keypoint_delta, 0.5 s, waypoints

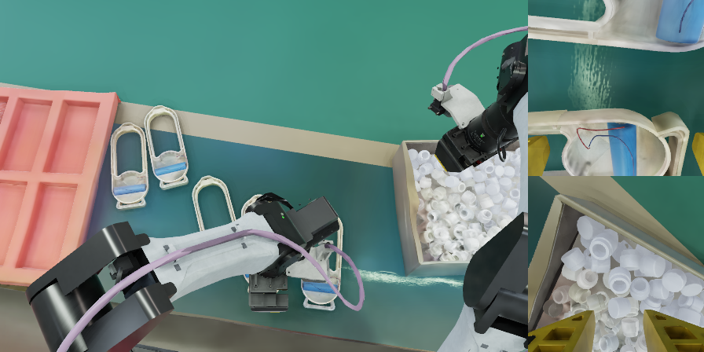R 327 695 324, -9 99 9, 86 3 52, 32. L 8 802 147, -2 100 -1, 1 -1 -100, 93. Camera 823, 0 93 38, 100 0 0

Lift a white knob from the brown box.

R500531501506501505499499499 L490442503517502498517499507
